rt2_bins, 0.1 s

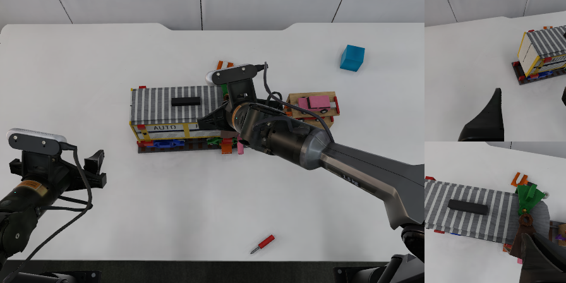R 350 -39 204, 57 15 -81, 24 -97 -1, 7. L 244 260 235, 75 -15 -64, -19 -98 1, 77. Camera 11 5 845, 38 0 -92, -2 -100 -1

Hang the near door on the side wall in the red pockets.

0 128 128 128 128 128 128 255 128 128 128 128 128 128 55
